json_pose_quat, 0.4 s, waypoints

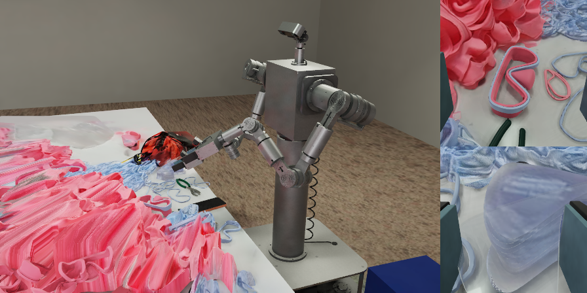R 483 -277 75, 80 -37 -48, -42 -91 0, 44. L 514 73 258, 73 -44 -53, -52 -86 -1, 59. Camera 938 1617 883, -32 -88 -34, -94 34 0
{"right": {"position": [0.483, -0.277, 0.075], "rotation": [0.108, 0.839, -0.184, 0.500], "gripper": 0.044}, "left": {"position": [0.514, 0.073, 0.258], "rotation": [0.128, 0.841, -0.235, 0.470], "gripper": 0.059}}

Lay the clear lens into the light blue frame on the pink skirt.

{"right": {"position": [0.495, -0.247, 0.110], "rotation": [0.086, 0.845, -0.144, 0.508], "gripper": 0.041}, "left": {"position": [0.513, 0.072, 0.260], "rotation": [0.130, 0.841, -0.239, 0.468], "gripper": 0.060}}
